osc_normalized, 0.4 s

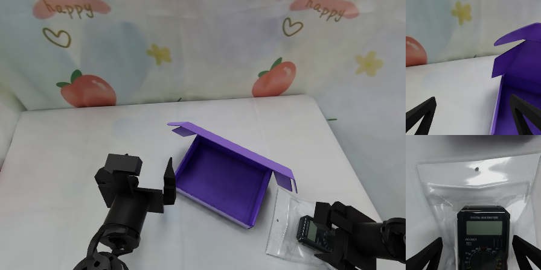R 272 -169 48, 13 26 -96, 86 -51 -2, 82. L 433 210 162, 94 -17 -31, -18 -98 0, 89. Camera 261 129 540, 52 -8 -85, -8 -100 5

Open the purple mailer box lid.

[-0.023, 0.161, 0.134, 0.132, -0.090, -0.008, -0.72, -0.065, -0.159, 0.003, -0.025, -0.036, -0.197, -0.98]
